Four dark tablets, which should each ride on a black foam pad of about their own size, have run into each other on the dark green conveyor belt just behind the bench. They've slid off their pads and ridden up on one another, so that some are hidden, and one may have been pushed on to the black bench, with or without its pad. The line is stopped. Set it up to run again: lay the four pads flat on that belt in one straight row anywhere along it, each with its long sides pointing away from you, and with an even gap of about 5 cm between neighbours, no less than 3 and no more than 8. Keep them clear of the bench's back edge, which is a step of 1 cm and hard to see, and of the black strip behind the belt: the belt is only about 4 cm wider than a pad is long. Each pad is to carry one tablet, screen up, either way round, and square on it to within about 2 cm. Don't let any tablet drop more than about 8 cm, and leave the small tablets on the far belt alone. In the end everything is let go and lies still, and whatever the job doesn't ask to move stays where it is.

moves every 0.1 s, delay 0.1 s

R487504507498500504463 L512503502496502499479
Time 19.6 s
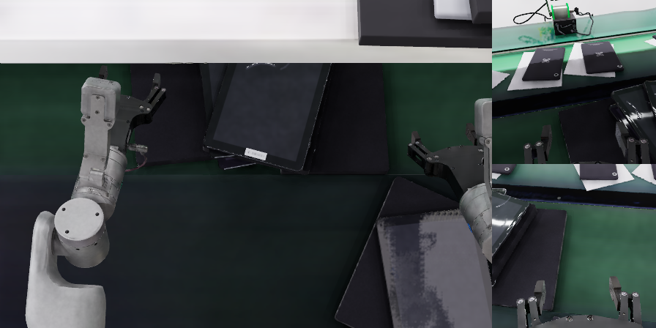C572 R568734335488557581599499515071e593728211 L458737360513528595599503486071e445731220

R474507514496501508463 L524505505491503498479
R472505516496501508476 L526502507492504497487
R471504517496500508494e480505525 L526502507493504497500
R469505518496500509500e481503525 L528506506491504497500
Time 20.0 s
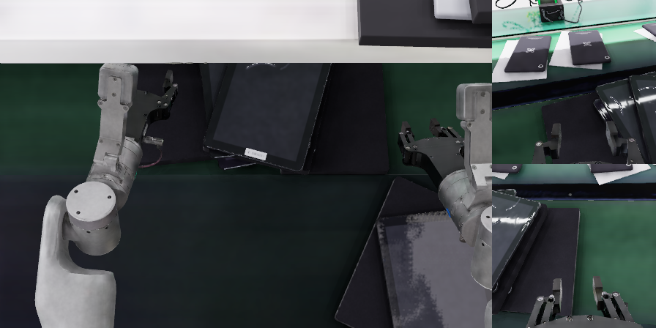C572 R560737339484560578599509513035e585730217 L466740362517538591598498482050e447731225

R473504517497500508500 L526503506492503497500
R472505516496501508500 L525503507492503498500e501496521
R470507517495501509500 L528505507491504497500e501494524
R470505516496500509500e490498520 L524504506492504498500
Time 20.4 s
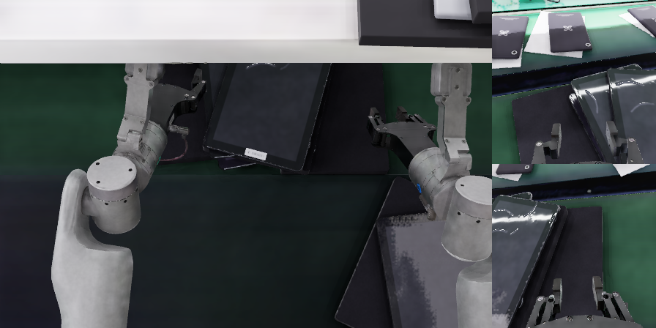C572 R549741346478563574597521511035e577731225 L477743364524549584597491478050e450730233

R472506516496500508500e496497520 L524505506492503498500
R476508517496501507500 L525506506491503498500
R475507515497501507500 L524505506492504497500
R483503509498500505500e501497511 L515501505496502498500e496494514
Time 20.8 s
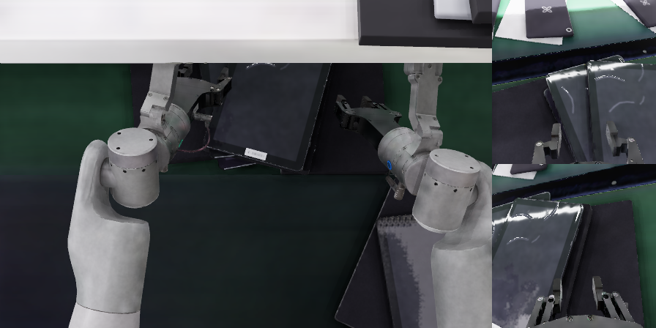C572 R539744351472565571595531509035e572730232 L485746366528557577596486475050e453728240

R488504507498500504500e510497510 L511504503497501499500e493495511
R493507508498500502500 L508507502496502500500
R491507506498500503500 L509506502496502499500
R491505506499500503500 L508504503497501499500
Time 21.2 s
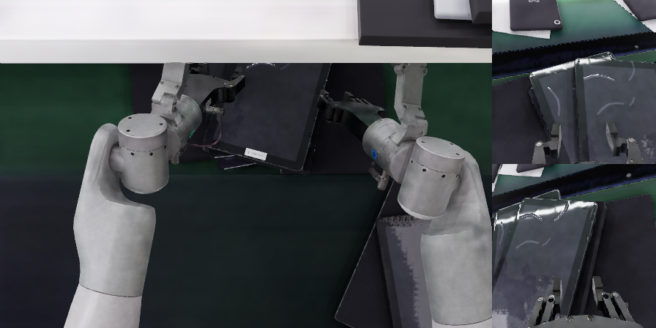C572 R533747354468566568592538507035e573729236 L491748367532562572595481474050e452726245

R492504505499500503500e513497507 L508504501497501499500
R493503504e517496508 L507503501498502500500e492496508
R499504504499500500500 L506502501498501500500e490495508
R496503503 L502503502498501501500
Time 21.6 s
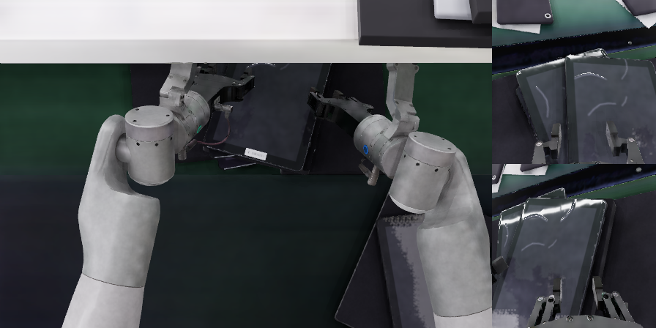C572 R529749356465565567591542506035e575728239 L494750367535564568594478473050e452725248

R495503504499501502500e511496507 L505503502
R495501503e514496507 L503502501499501500500
R503501502
hold
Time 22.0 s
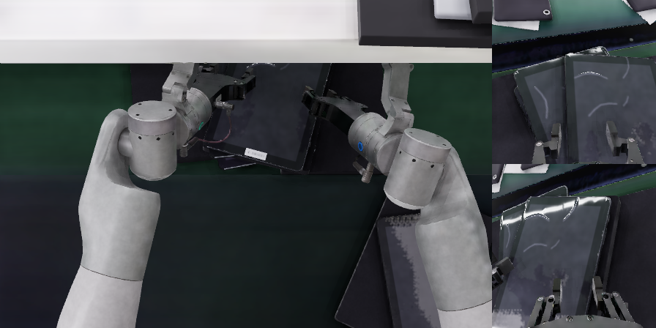C572 R527750357464566566590544505035e578727241 L495751368535566567594479472050e451724250

hold
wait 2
R498506501 L501507500
R497514501 L502515501
R498514500 L502514500
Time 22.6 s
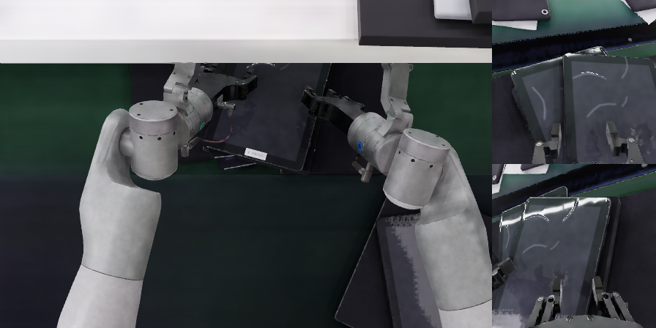C572 R527751357464565567590544505035e579727241 L496752368535566567593478472050e451724250

R499511500 L501511499
R494506501e505498504 L506505498
R490503502e502497506 L510503496e497499500
R494500503 L508501497e493498502
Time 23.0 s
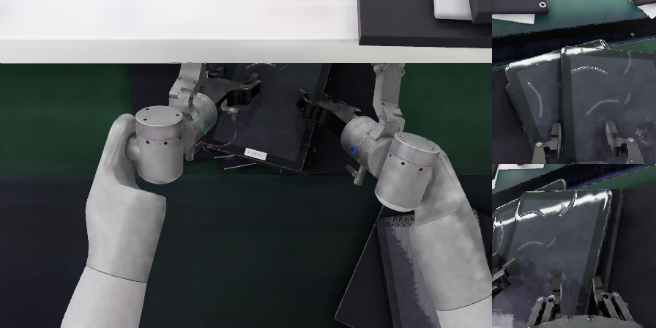C572 R526755358464566567590544505035e580727241 L497756368535566566594478472050e451724250

R493499501 L507500497
R492498500 L508500497
R492494500 L508496497
R492490500 L508492497
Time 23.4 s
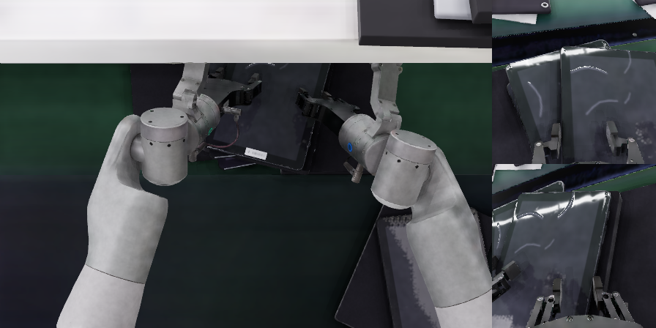C572 R525756359466566567591542504035e580726243 L497756368533566567594480473051e449723250

R492486500 L509487497e495497504
R492482500e503498505 L508483499e493496505
R491485500501498502500e504498504 L507487500
R493491500 L509493499
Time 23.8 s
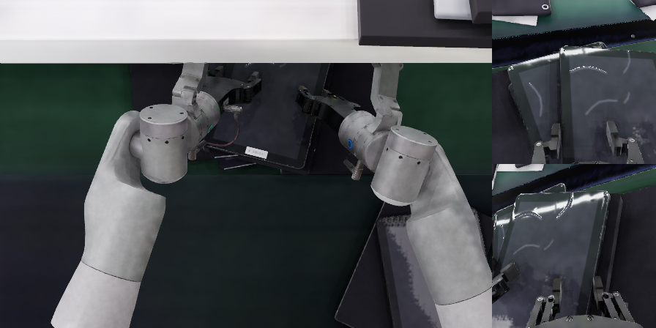C572 R525753358467567566591542503035e580726244 L497753368533567567594480474051e448723251

R493494500 L509497498
R493495500 L508497498
R492495499 L508497498
R492495499 L508497498
R493495499 L508497498
R493495499 L508497498
R493496499 L508497498
R493496499 L508497498
R493496499 L508497498
R493496499 L508497498
R493496499 L508497498
R489494494 L504496493
R486493489 L500494488500500498500
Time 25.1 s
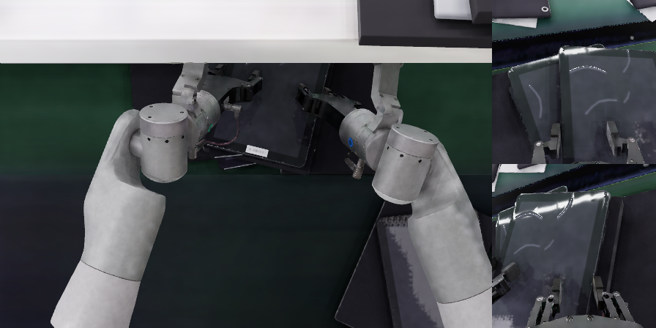C572 R525752358467567567591541504036e580726244 L497752367533566567594480473052e447723250

R480493483501497502500 L494494482
R477493479500497502500 L492494479
R475492475500497502500 L489493476500499498500e483505480
R472491473500496503500e499504489 L487492473e481505477
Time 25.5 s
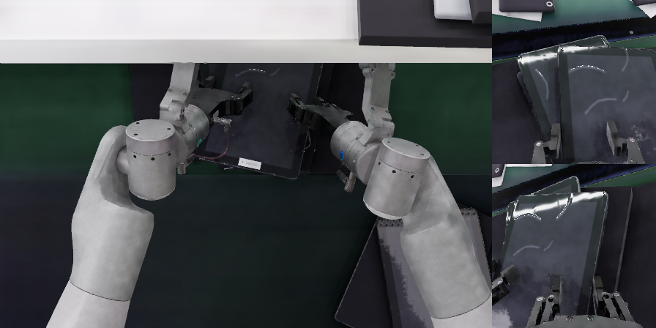C572 R521750353466567567591541505036e579727240 L493750361532566567595479475052e444725244

R471492471500496502500e500504489 L486493470500500499500
R472492470500496501500 L486494469500499499500
R478494478500497502500 L493496479
R477495478500497503500 L492496478e481499482
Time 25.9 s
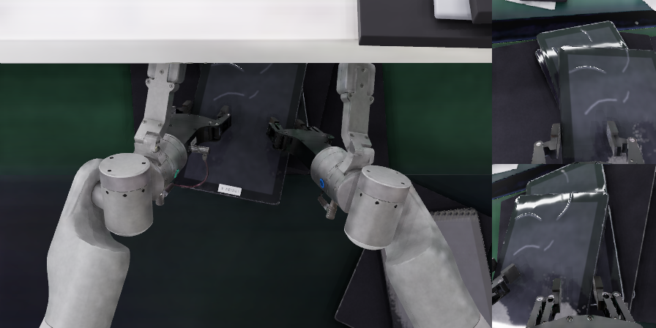C572 R513747342464567565591541508036e578729236 L485748350530567569595480478052e438727234

R475494473500497502500 L489494472500500498500e475497476
R475494475500497502500e500502493 L490496476
R476495476500497502500e502501494 L490497476500500498500
R474495472500496502500 L488496471
